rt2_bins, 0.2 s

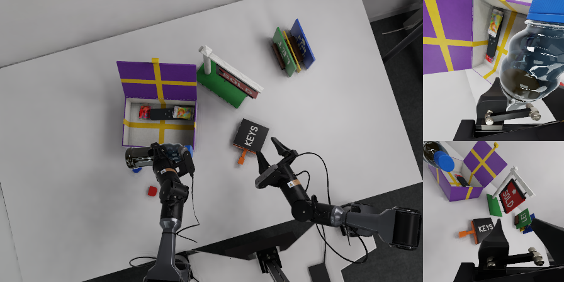R 287 -77 196, 91 18 -39, 38 -75 55, 61. L 360 249 138, 58 16 -80, -81 3 -58, 66. Camera 223 105 1470, 10 -2 -99, -27 -96 -1

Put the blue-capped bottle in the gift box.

0 128 128 128 128 128 128 97 146 127 130 149 144 121 190
